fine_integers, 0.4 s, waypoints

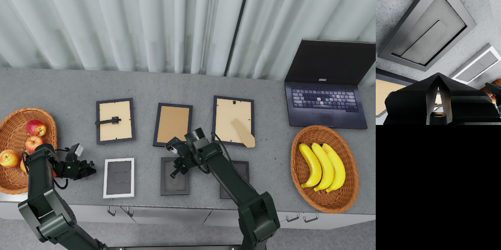R 319 5 93, 5 53 -85, -71 62 34, 0. L 309 318 55, 19 -57 -80, -7 80 -59, 0. Camera -8 2 1135, 43 -4 -90, -1 -100 4
31857,520,9284,-10474,25862,7147,0,30866,31801,5485,-1815,28301,-9169,0

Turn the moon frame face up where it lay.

32368,13020,7009,-14567,23608,9801,0,30832,31479,5718,-1704,28189,-9334,0
